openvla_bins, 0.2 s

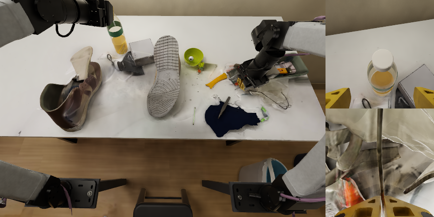R 310 -89 605, 0 39 92, 36 86 -37, 2. L -196 -295 474, 17 -50 85, 98 18 -9, 58. Camera 542, -1 -39 -92

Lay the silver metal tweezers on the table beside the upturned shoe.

127 124 123 124 121 134 0 128 128 128 128 128 128 157
